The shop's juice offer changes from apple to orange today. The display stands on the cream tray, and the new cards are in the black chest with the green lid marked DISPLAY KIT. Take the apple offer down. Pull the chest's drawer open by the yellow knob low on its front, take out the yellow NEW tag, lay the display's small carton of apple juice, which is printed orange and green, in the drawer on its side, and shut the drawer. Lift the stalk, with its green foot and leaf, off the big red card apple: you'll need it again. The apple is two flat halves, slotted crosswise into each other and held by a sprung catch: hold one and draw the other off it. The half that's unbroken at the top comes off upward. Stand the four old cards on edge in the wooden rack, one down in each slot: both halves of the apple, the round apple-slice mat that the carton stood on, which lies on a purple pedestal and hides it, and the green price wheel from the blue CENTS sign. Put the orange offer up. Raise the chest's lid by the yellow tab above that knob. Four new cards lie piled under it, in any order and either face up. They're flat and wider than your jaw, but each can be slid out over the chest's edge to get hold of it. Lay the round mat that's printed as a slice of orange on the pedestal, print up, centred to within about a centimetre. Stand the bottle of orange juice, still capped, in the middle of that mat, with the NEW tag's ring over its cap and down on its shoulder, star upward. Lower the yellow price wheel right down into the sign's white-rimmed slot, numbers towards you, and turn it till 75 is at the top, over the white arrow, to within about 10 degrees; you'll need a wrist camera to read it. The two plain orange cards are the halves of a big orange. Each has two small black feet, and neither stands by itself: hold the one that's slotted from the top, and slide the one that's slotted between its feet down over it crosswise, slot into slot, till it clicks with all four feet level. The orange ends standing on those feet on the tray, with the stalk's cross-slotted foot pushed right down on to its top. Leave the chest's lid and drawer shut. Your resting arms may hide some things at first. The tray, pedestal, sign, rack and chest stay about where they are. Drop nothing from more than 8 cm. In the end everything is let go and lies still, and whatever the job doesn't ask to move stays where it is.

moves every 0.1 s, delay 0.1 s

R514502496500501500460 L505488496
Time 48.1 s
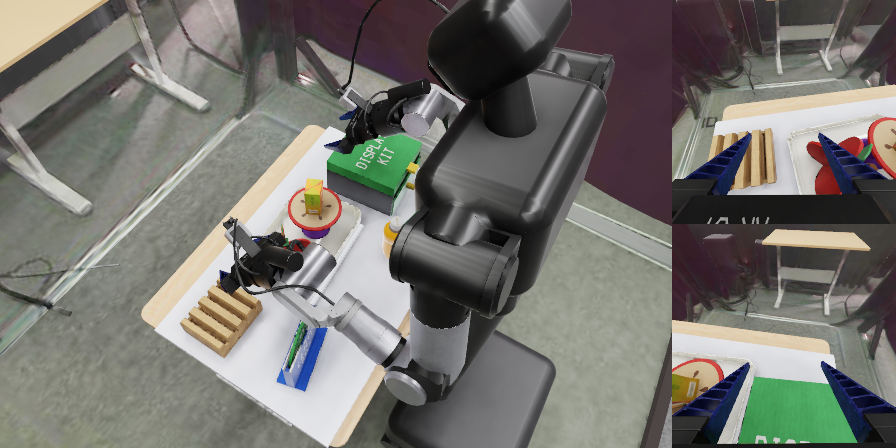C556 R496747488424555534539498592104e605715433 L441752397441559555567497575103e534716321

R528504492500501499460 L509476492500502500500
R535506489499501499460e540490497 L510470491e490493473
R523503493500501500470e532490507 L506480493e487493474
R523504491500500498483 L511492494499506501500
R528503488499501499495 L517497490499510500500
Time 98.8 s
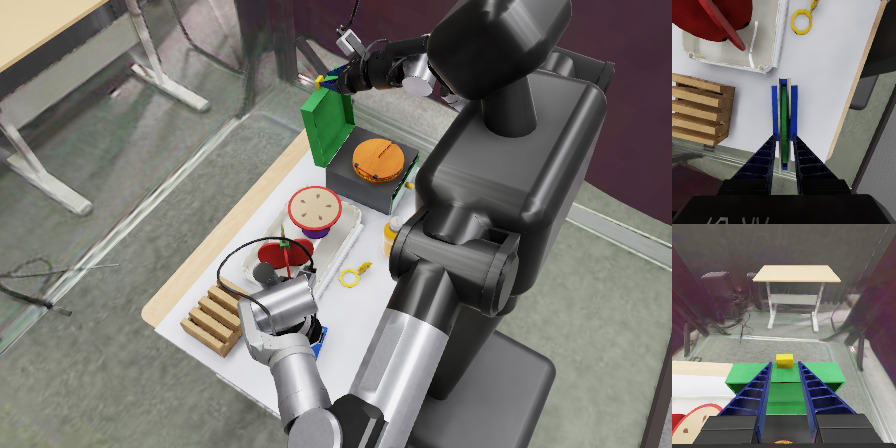C556 R491713502421544543548500588039e600710456 L478759351509597524595500468019e498671279

L500500500500500500488
L500500500500500500495
L500500501500500500495
L500500501500500500495
hold
hold
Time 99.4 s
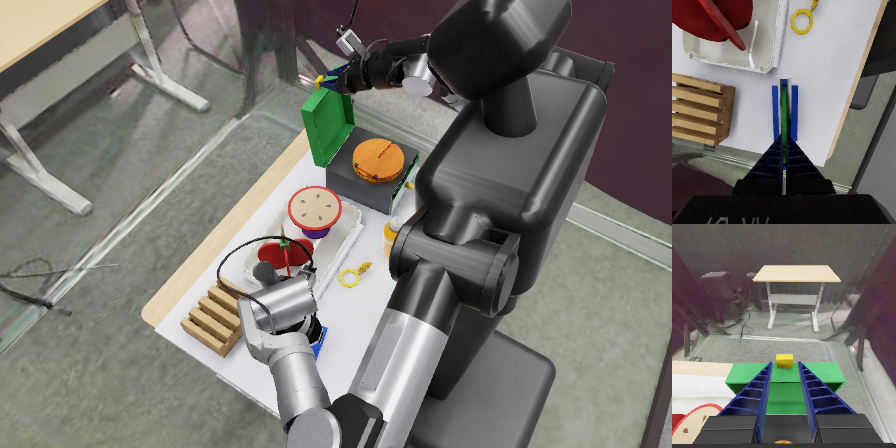C556 R491713502421544543548500588039e600710456 L478759351509597524595500467006e498671279

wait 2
R502500484500494499486 L500487500
R504500469500488498487 L500473500
R504500472501489498493 L499475499
R503504473501489498500 L499476499
R502508467500487498500 L500471499
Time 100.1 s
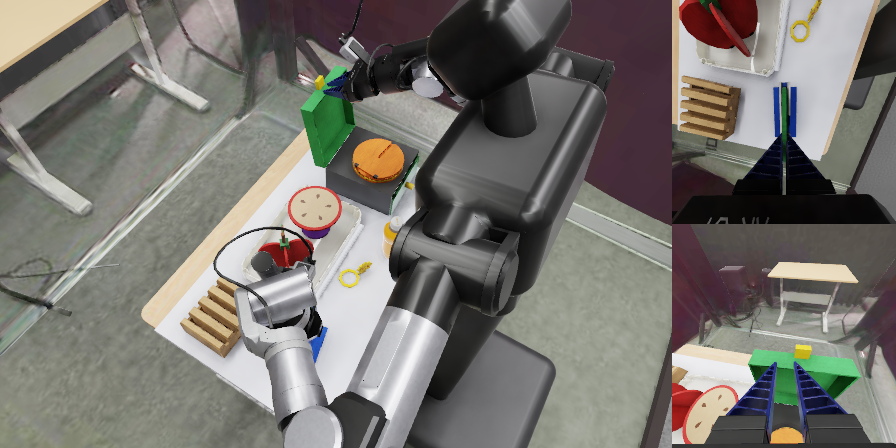C556 R492713491417546532535498594026e605709457 L478750351509597524595500468006e497665278

R502508472500489498500 L499474500
R501512473500489498500 L499476500
R501516470500488497500 L500474499
R502518471499489497500 L499474499
R502519472499489497500 L499474499
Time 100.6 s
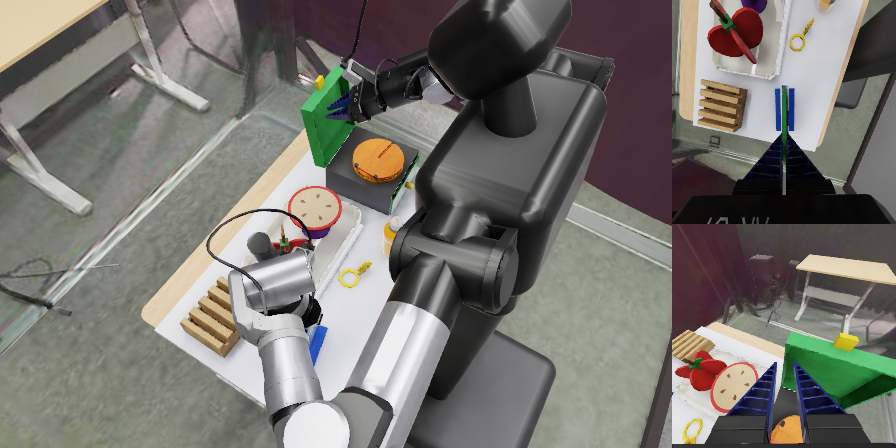C556 R493720474414550511511497599026e611706458 L478735351509597524595499468006e495655277

R503521471499488497500 L499474499
R503521470499488497500 L499474499
R504522471500489497500 L491487501500495500495
R504522470499489497500 L483500503500490501495
R505523470499488497500 L481505504500487500495
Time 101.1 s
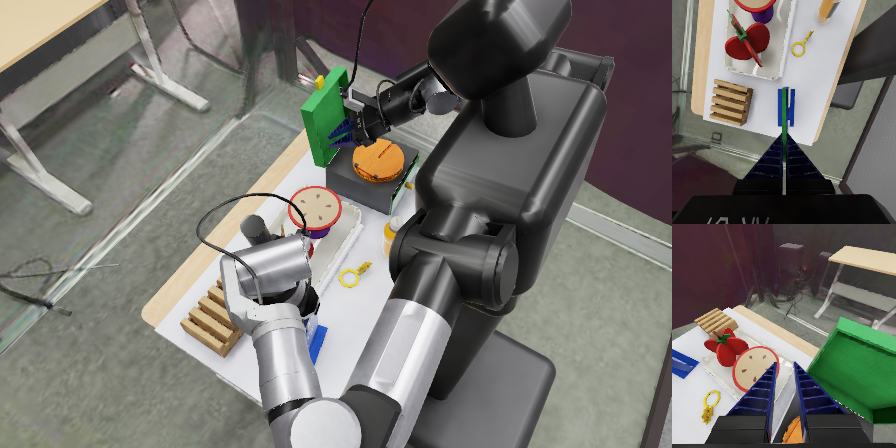C556 R494729460416554494491498600026e615705459 L476726352507597525596500473006e495651277

R503514483500493498500 L489503502500493500495e497504502
R504514483499494498500 L487503501500493501495e497505502
R505517475499490498500 L484505504500489500495
R507522471499489497500 L481506504500488500495
R504513483500494498500 L488503502500493500495
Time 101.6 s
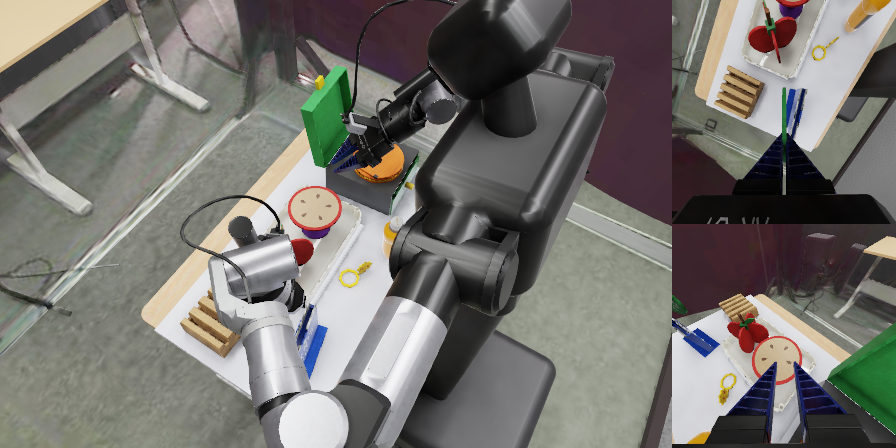C556 R496738448420557479474499597026e616704461 L468729354503597526600500491006e492652279

R501504495 L484504503500490500495
L475507505501483500495
L471508506501481501495
L472508506500481500495
L472508506500482500495
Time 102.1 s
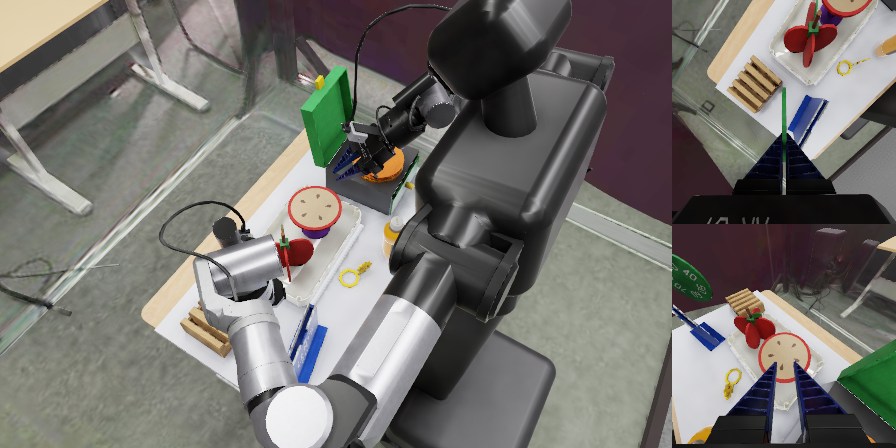C556 R497740445422558476471500596026e616703461 L457732356495596526598500519006e488656282

L471508507500481500495
L471508506500481500495
L471508506501482500495
L472508506501481500495
L472508506500481500495
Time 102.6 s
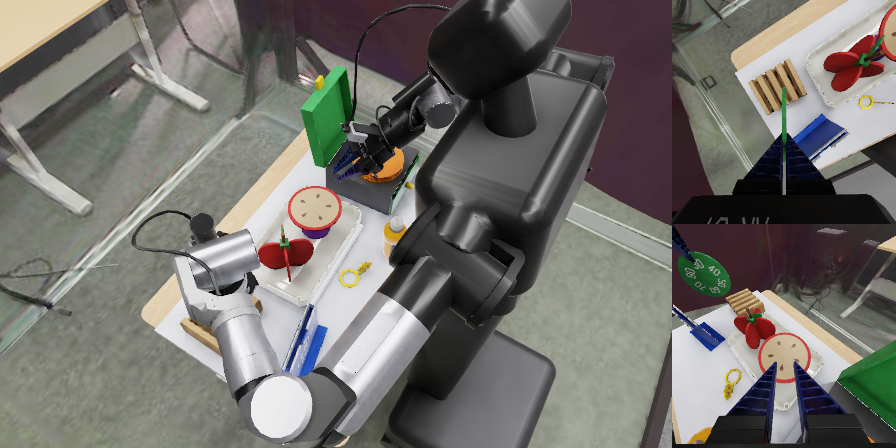C556 R497740445422558476471500596026e616703461 L441737359486596523584500555006e483665291

L472508506500481500495
L471508506500481500495
L471508506500481500495
L471508506500481500495
L481517503500488500495
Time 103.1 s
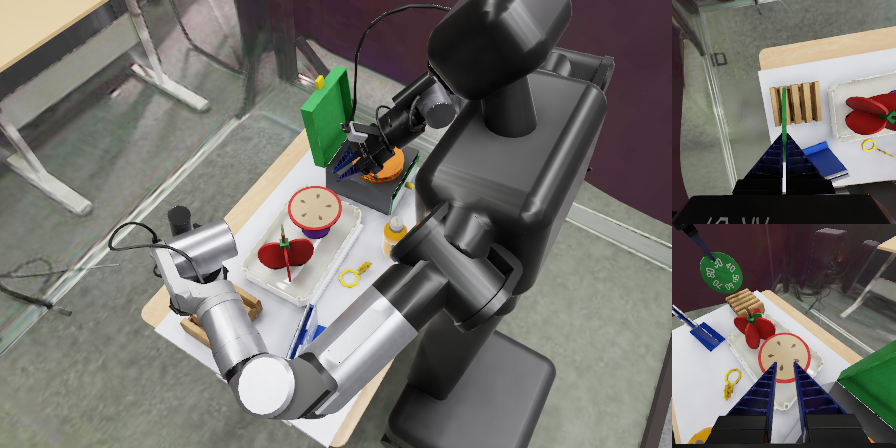C556 R497740445422558476471500596026e616703461 L426742363478596516559500581006e479673300

L491525501500494500495
L498519499
L500516499
L499517499
L501518499
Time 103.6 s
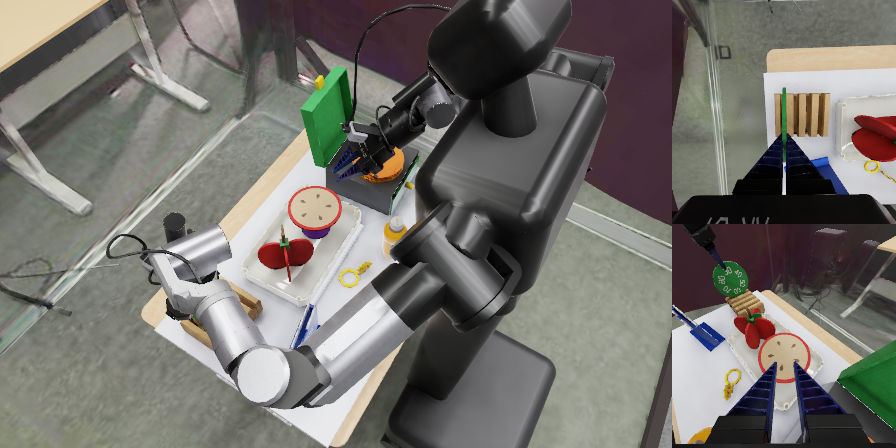C556 R497740445422558476471500596026e616703461 L423750363477596515555500584006e478677304

L502510500
L501508500
L501509500
L501510500
L501509500e504508501
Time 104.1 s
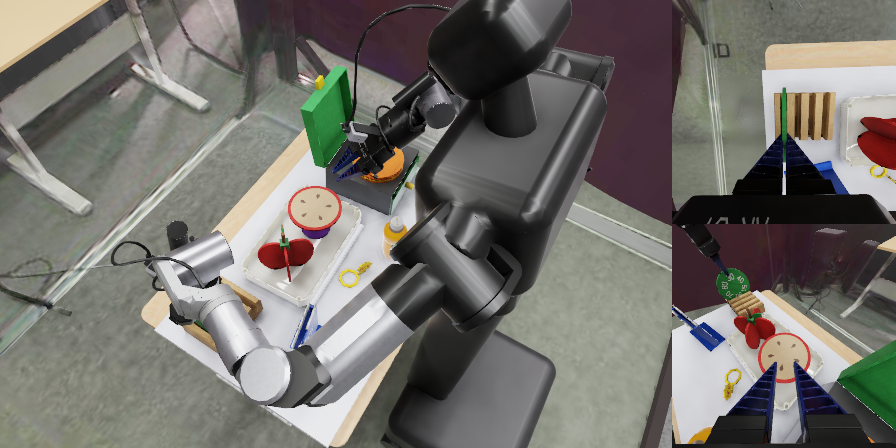C556 R497740445422558476471500596026e616703461 L423755363477596515555500584006e479680305

L501508499
L501507499
L500507500
L501505500
L501503499
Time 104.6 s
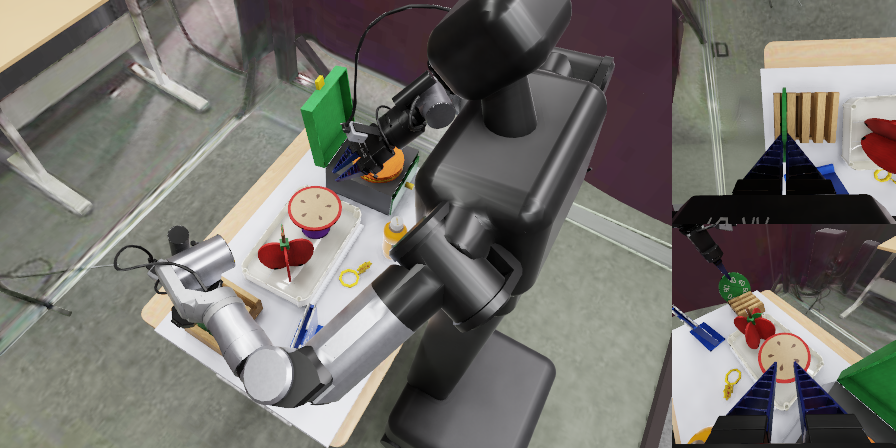C556 R497740445422558476471500596026e616703461 L423759363477596515555500584006e480682306

hold
hold
hold
L500501500500500500514
L500500500500500500513
L500500500500500500509
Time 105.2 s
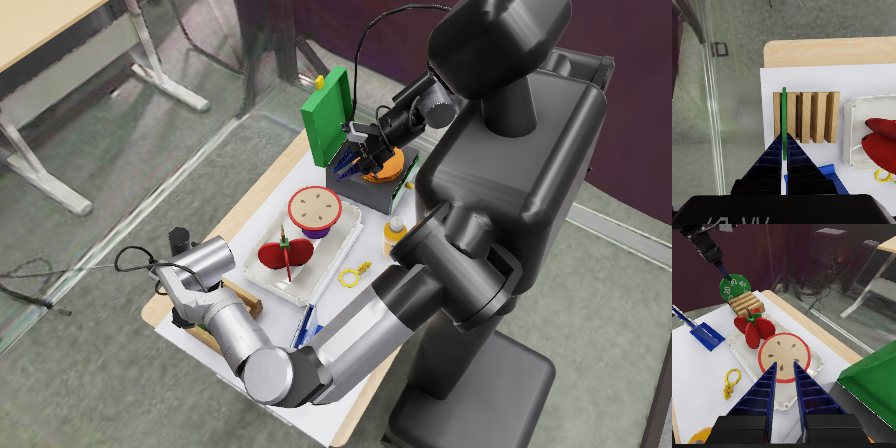C556 R497740445422558476471500596026e616703461 L423759363477596515555500584013e480682306

hold
hold
hold
L505481497500501500512
L511462494500501501512
L516471508503507503506
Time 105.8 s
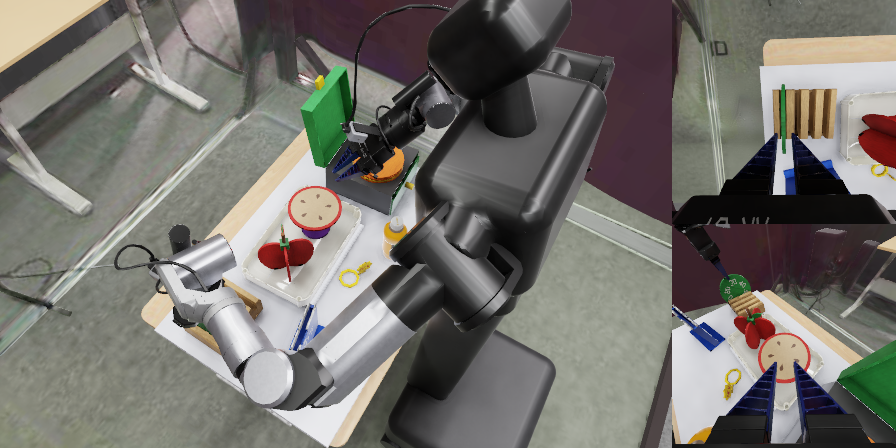C556 R497740445422558476471500596026e616703461 L425754362478596515555500583026e480681304

L523490522505513503500
L523498521504512502500
L520497521503511503500
L522498525504513503500
L522500523504512502500
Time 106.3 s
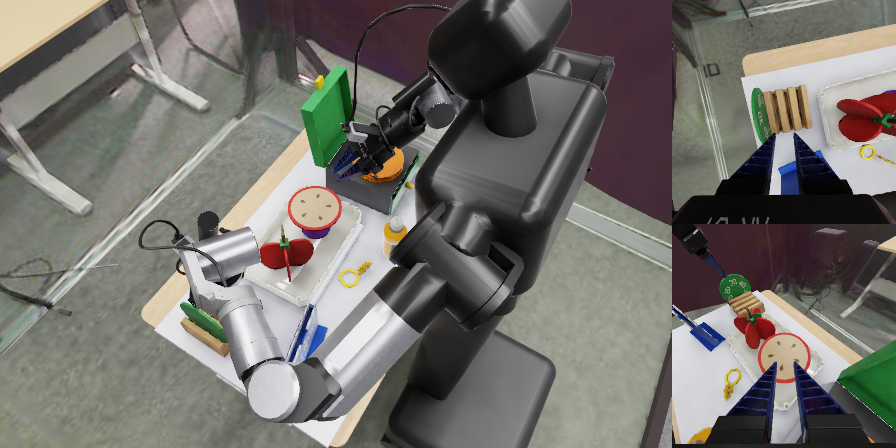C556 R497740445422558476471500596026e616703461 L435749372477594526571498571029e482679299

L522500522504512502500
L524499525504513503500
L522499523504512503500e506511502
L522500523504512502500e506511503
L523499525505513502500
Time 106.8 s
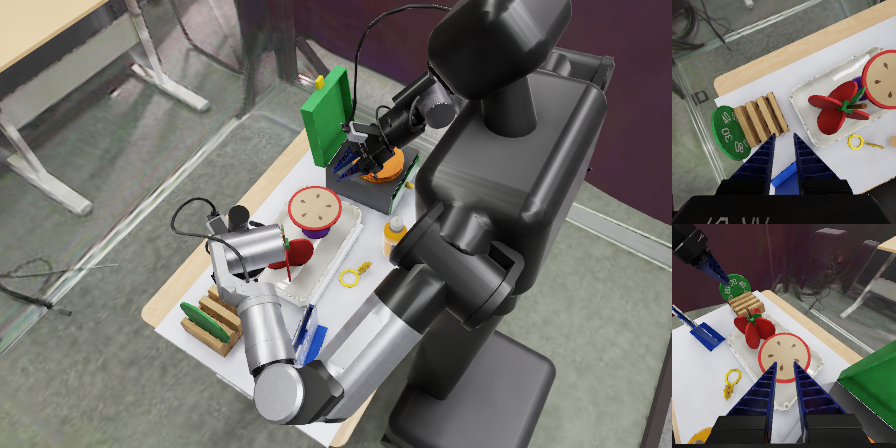C556 R497740445422558476471500596026e616703461 L448748386480590539586497551029e485683300

L521499523504512503500
L521499522504511503500
L523499523504512502500
L521499521504511502500
L511499513502506502500
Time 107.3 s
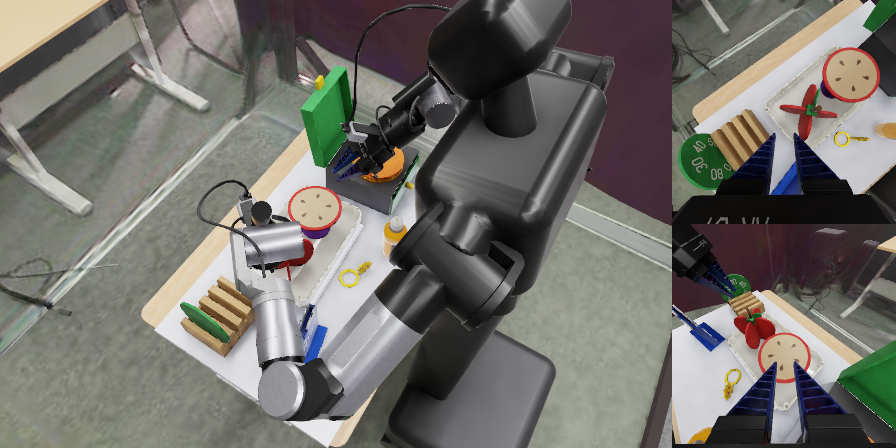C556 R497740445422558476471500596026e616703461 L459748397486586550595498531029e486686302

L509499511502505501500
L510499512502506501500
L511499511502506501500
L509499509502505501500
L507499508501504501500
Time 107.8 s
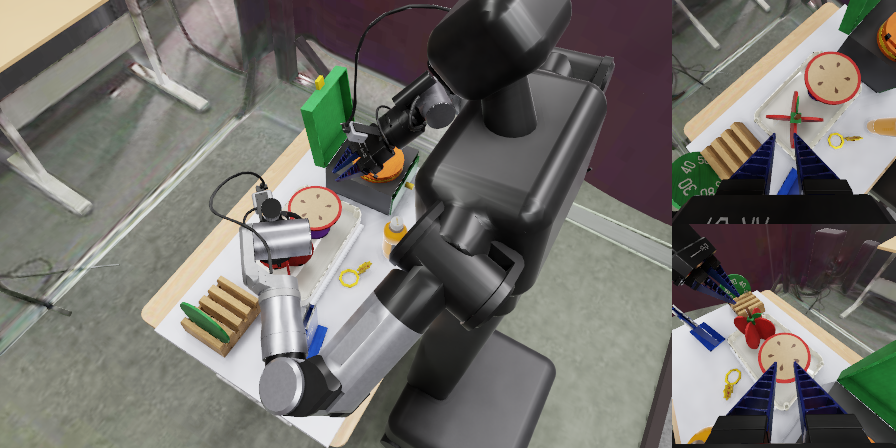C556 R497740445422558476471500596026e616703461 L463748402489584553597498523029e486688303

L505499507501503501500
L504499506501503501500
L505499505501503501500
L505499506501503501500
L504499505
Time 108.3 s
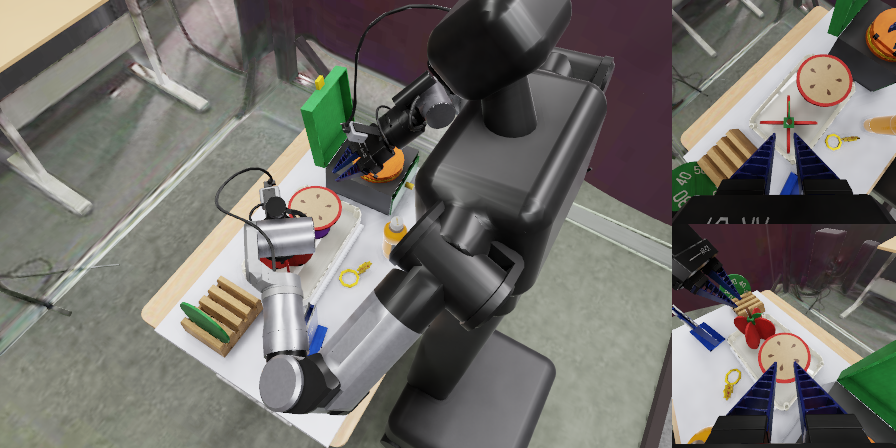C556 R497740445422558476471500596026e616703461 L466748405491583555598499518029e486689304

L502499503
hold
hold
hold
L500506504
L501511507501500500500
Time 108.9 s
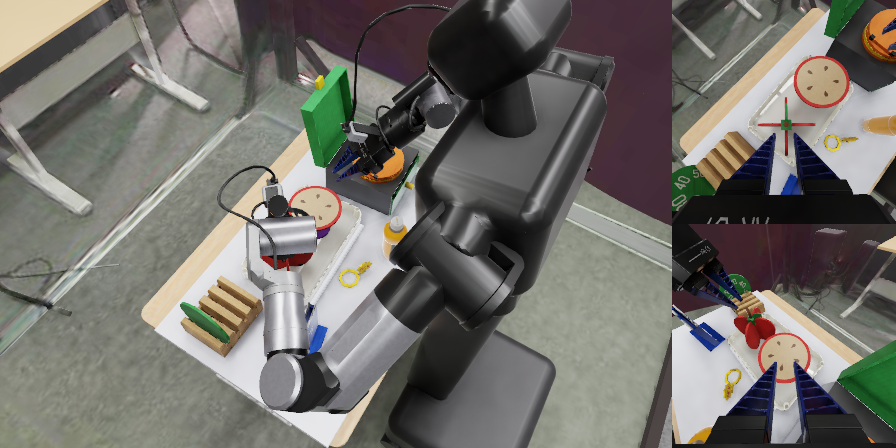C556 R497740445422558476471500596026e616703461 L467748406491583556599500516029e486689305

L501512507
L501509504
L500507503
L498506504
L498506504
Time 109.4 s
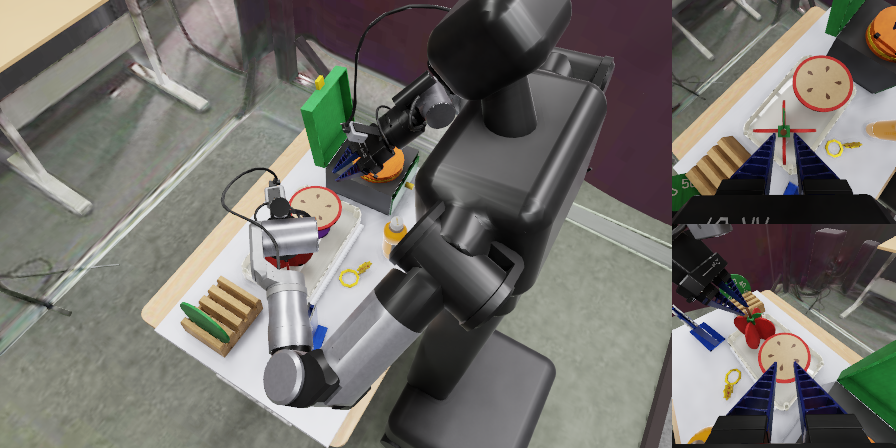C556 R497740445422558476471500596026e616703461 L467752409491582556599499516029e487692308

L499505503
L499505503
L499505503
L499503502500500501471
L499501501500500501471
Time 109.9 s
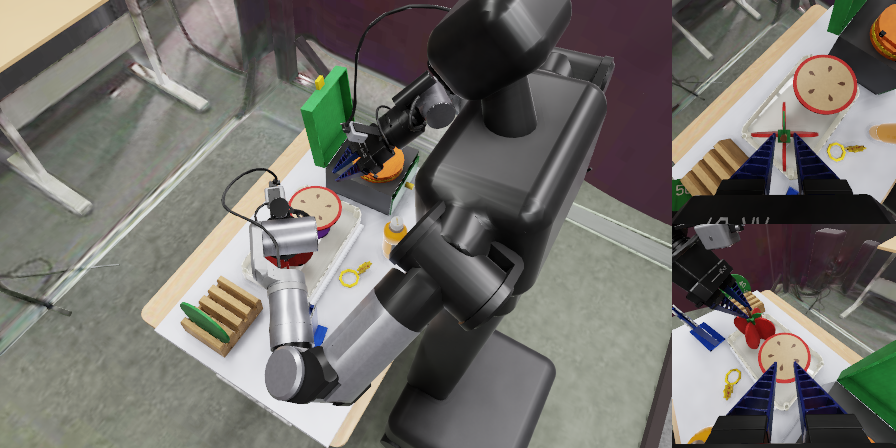C556 R497740445422558476471500596026e616703461 L467755411491582556599500516022e487694309

L500500500500500500485
L500500500500500500492
L500500500500500500492
L500500500500500500492
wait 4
L500489500
L500477500
L498471501
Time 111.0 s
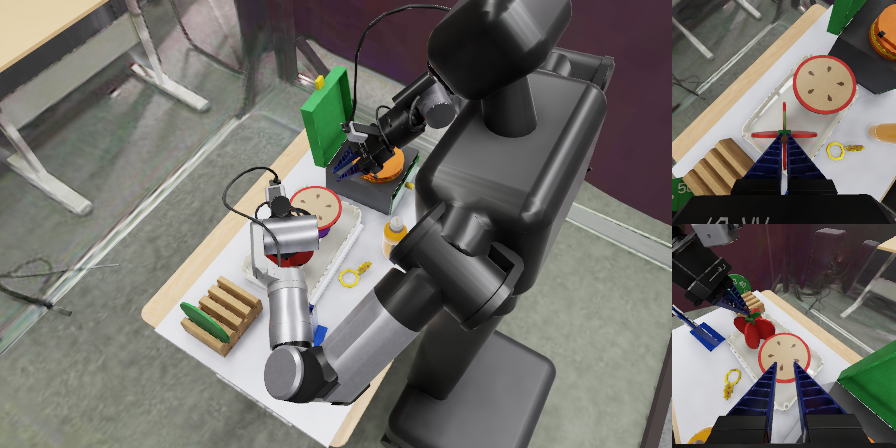C556 R497740445422558476471500596026e616703461 L467752411491582556599500517008e487693309

L498472500
L510484491501501500492
L523495482
L528502478
L526509481
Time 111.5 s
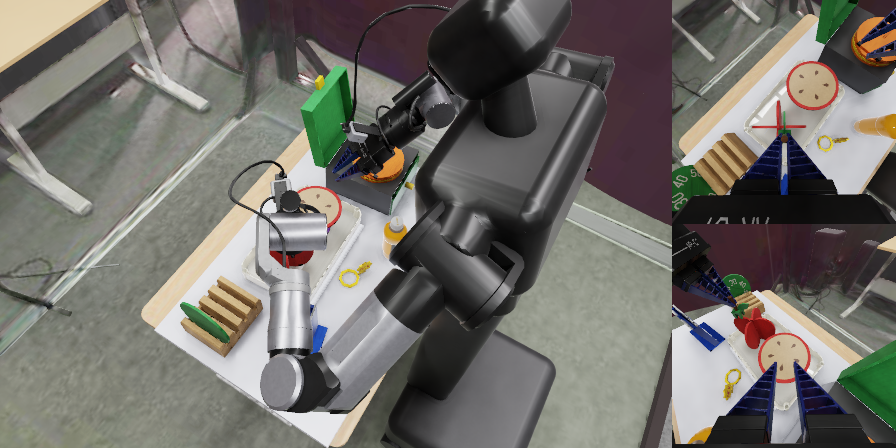C556 R497740445422558476471500596026e616703461 L473744406491582557599500516008e487690304

L524518483
L525523482500501499492
L516514488
L515515488
L518520486
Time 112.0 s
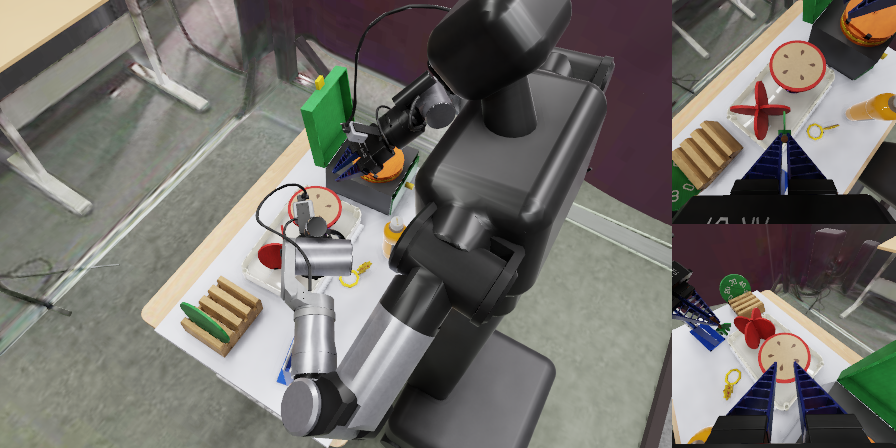C556 R497740445422558476471500596026e616703461 L483751399491581557599500515008e495691295

L524526482e528508485
L515515490e519506491
L515515489
L518520487
L525526482
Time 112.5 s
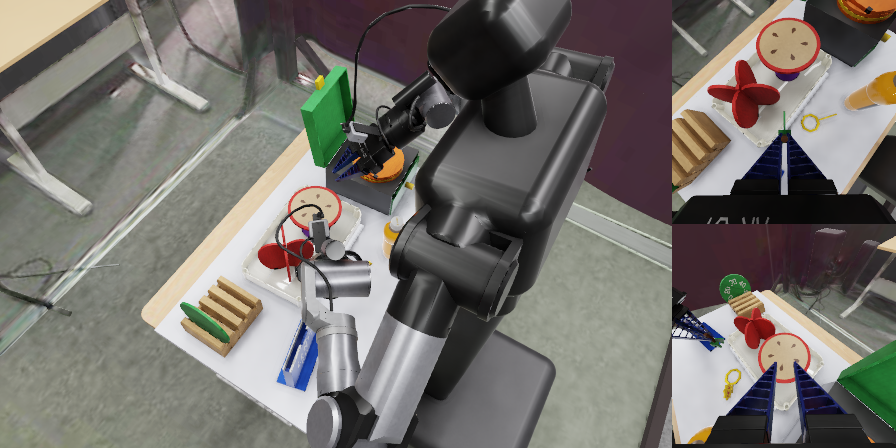C556 R497740445422558476471500596026e616703461 L491761392491581558599500515008e505693290

L515516489
L515516488499499499492
L517519487
L521522484
L516516488
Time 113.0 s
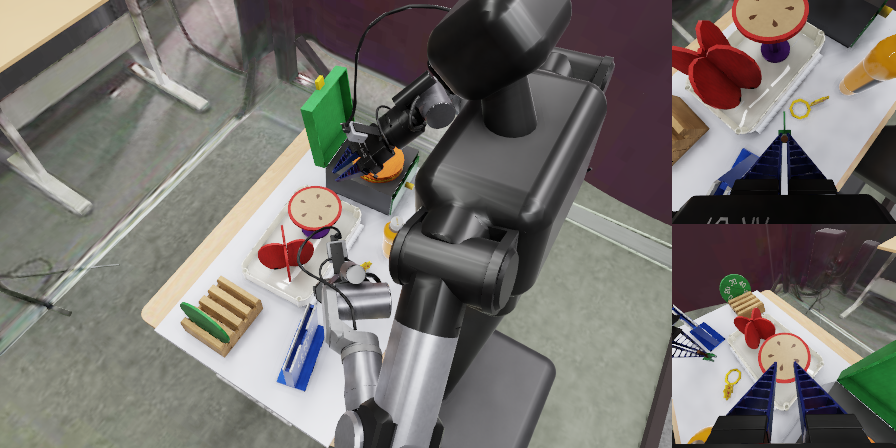C556 R497740445422558476471500596026e616703461 L501772385491581557599500516008e515694285

L510515492
L505515496
L503514497
L503510497
L502508497
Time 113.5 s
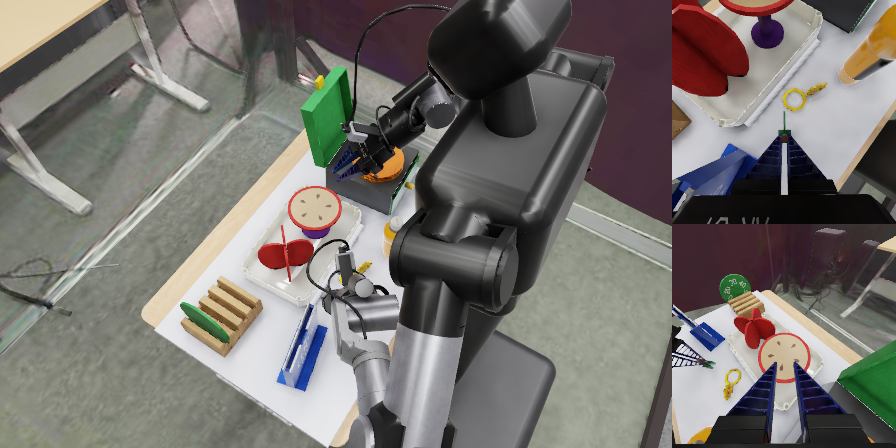C556 R497740445422558476471500596026e616703461 L504777383491582557599499516008e520694284

L500507499
L500508499
L500507500
L500507499
L499505500
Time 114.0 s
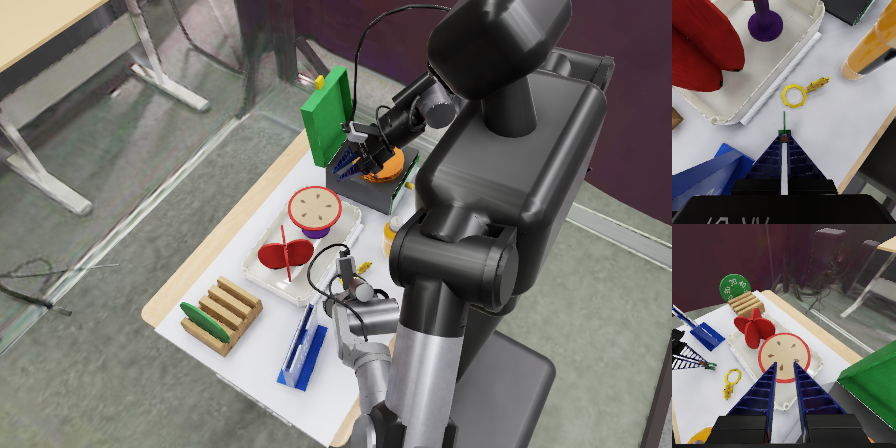C556 R497740445422558476471500596026e616703461 L505781382492582557599499516008e520695285

L499503500
hold
hold
hold
R492505488500501498500 L500500500499500501518
R485510476500502495500 L500500500499499501518
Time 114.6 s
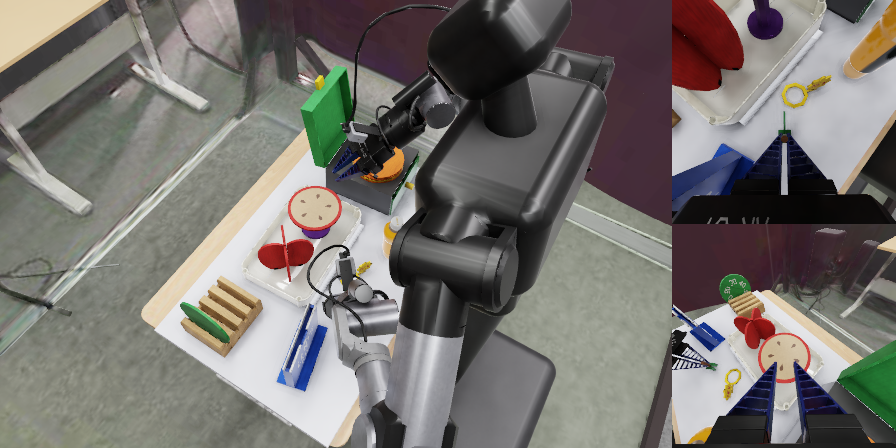C556 R497741444422558477471500596026e615704460 L504782382491582557599500516010e520695285

R484509471499502494500 L501500500500499500513
R485510472499503495500 L501490493
R486513471500503496500 L502480487501500499500
R488513471500502497500 L502478487
R490514472500502498500 L494476499503502500500
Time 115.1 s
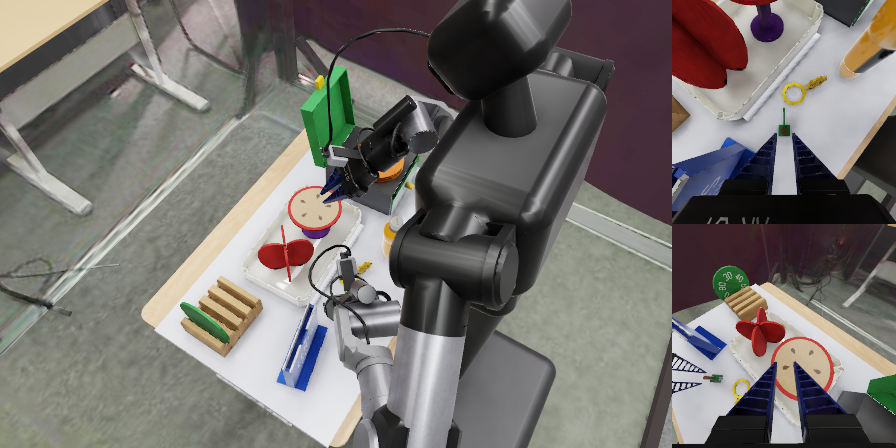C556 R489747431426565481477502597026e602712450 L505777380491582557599500516025e520692282

R492517471501503498500 L486473508506503499500
R494517471501503498500 L481473511506503500500
R496519471500502500500 L475481510505501501500
R497521472500503501500e500502489 L470485512506501501500
R499522473e499501494 L469489509505501502500
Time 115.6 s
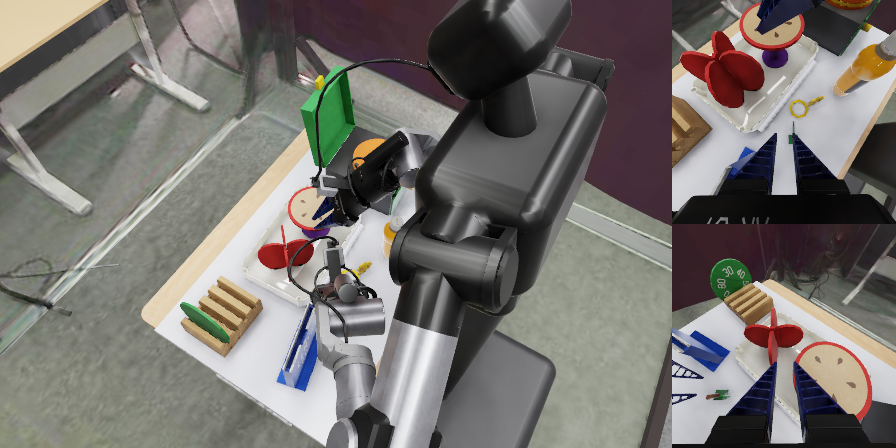C556 R484755418426566487483500599026e598716438 L497765384494576565599496513025e510685280

R499511483 L466493507504499503500
R500503494 L466496506504498502500
L467498504503499502500
Re497498515 L480499501
Re496497518 L484500502502499501500
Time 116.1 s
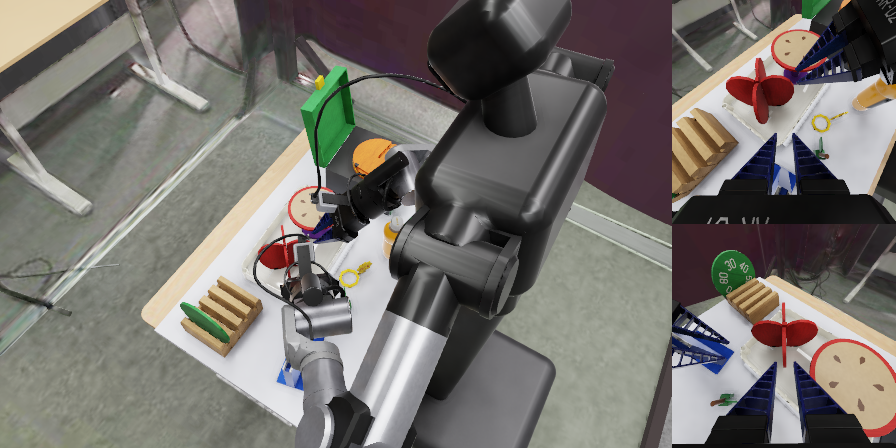C556 R484759412426566487484501599026e597716437 L481762388491571570599499513025e500681283

L485501505503499501500
L484502503
L487501503501499501500
Re498498510 L489500502e499502502
Re497497512 L492501502501499500500
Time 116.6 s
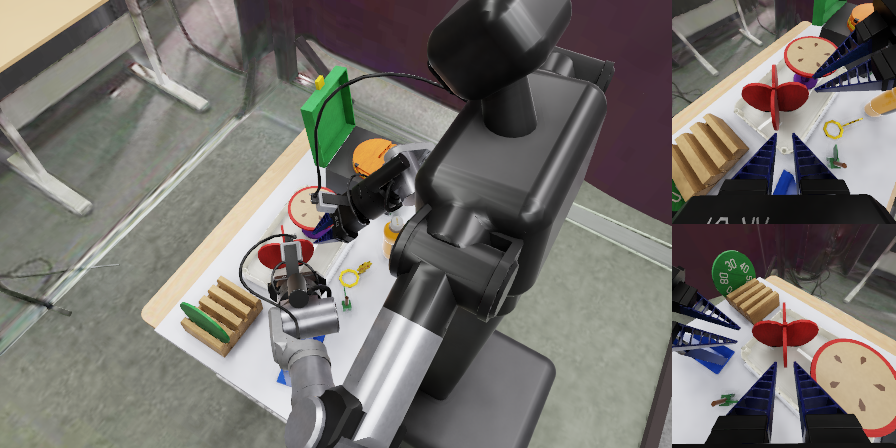C556 R484759412426566487484501599026e596715441 L474762390489568573599500515025e497680284

L492500502
L493500501501499501500
L493500501
L493501501501499500500
Re498498509 L496500501
